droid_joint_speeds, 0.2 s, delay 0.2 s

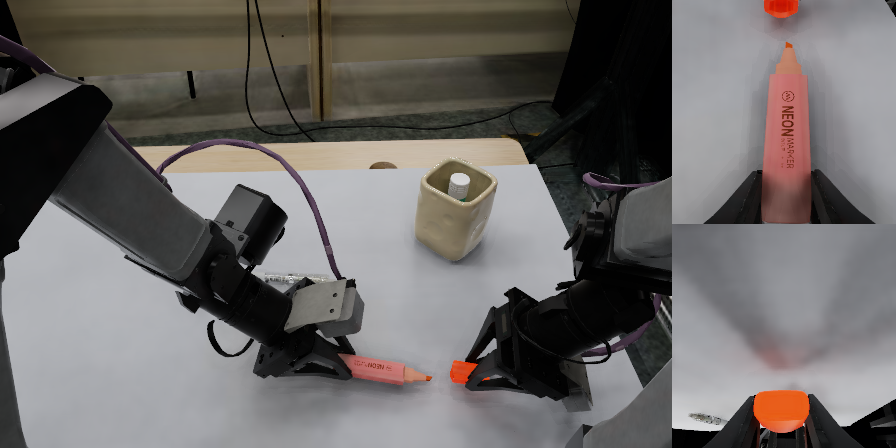R joints -17 85 31 -41 -34 82, 189 -190 32, 9 55 -83, -98 19 2, 22. L joints -31 108 42 -3 47 59, 214 -44 23, -17 -76 -63, -98 19 4, 23. Camera -126 -25 578, 71 -3 -70, -4 -100 0

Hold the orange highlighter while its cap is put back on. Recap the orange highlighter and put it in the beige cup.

[0.02, -0.01, 0.00, 0.00, 0.00, 0.02, 1.00, -0.01, -0.01, 0.00, -0.01, -0.01, -0.01, 1.00]
